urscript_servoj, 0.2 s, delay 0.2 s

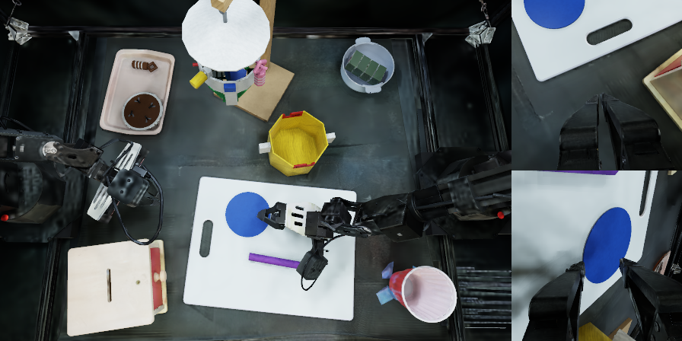R joints 14 14 45 45 -21 -119, -50 -36 31, 7 73 -68, 7 68 73, 34. L joints 13 -21 65 -59 26 87, -19 194 80, -27 -55 -79, -90 44 0, 0. Camera -117 2 721, 24 -2 -97, -1 -100 1
servoj([0.2409, 0.2407, 0.7919, 0.7883, -0.3728, -2.0747]) # right
rq_move(125) # right
servoj([0.2209, -0.3732, 1.1280, -1.0213, 0.4529, 1.5202]) # left
rq_move(255) # left

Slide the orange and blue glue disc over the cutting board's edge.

servoj([0.1972, 0.3148, 0.6533, 0.8543, -0.3106, -2.1806]) # right
rq_move(123) # right
